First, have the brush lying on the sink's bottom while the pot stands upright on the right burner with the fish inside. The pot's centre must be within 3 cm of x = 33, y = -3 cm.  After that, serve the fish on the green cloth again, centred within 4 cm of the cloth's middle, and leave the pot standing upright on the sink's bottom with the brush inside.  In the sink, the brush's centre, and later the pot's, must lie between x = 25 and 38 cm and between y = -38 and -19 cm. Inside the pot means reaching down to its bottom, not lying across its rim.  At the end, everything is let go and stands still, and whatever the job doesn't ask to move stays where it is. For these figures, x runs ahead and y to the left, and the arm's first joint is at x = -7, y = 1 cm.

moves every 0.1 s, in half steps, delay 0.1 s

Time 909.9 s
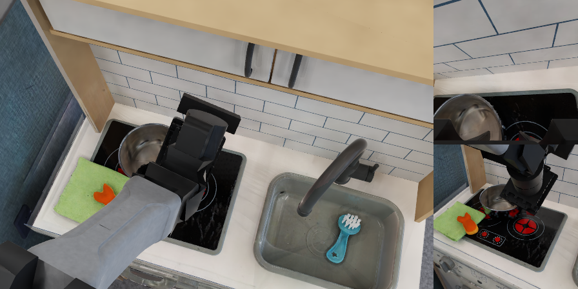C564 R482682330500575567592527470039

R502496502
hold
hold
hold
R500498500498500502460
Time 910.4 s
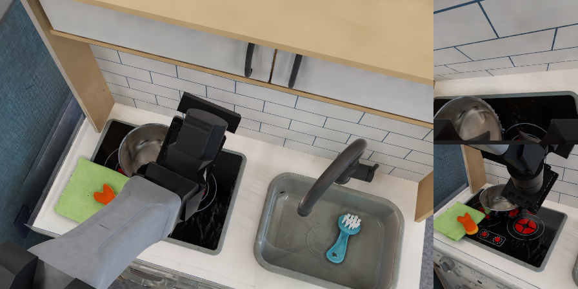C564 R483682330500574567592527470039

R500500500498500502460
R498500498498500502474
R495508493496500501495
R496510491
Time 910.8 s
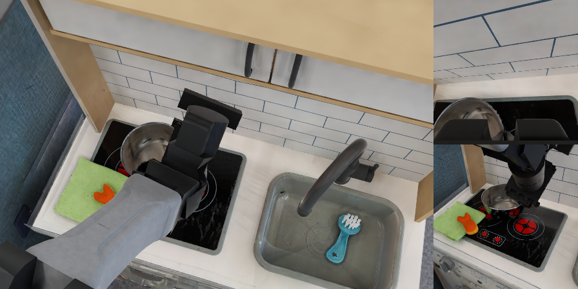C564 R484680331501573568592527471004

R496510491
R496510491
R496510491
R500492488495504503496
R505476485495510503496
R524464470496510501496
R541452457498510500496
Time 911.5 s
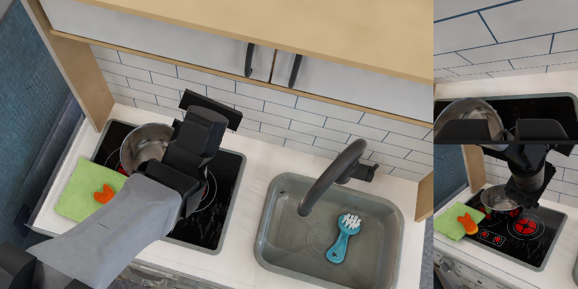C564 R483681331501574567591527469004

R536452462500506498496
R546452464505502497496
R542454474509494494496
R541452480511490494496
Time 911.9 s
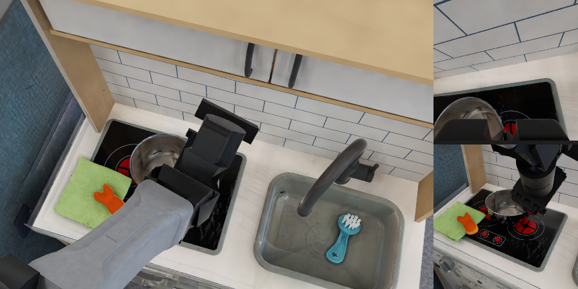C564 R488680324503578563588527462004

R536450483511488494496
R529450490513486495496
R521450496513486495496
R516452501515486495496
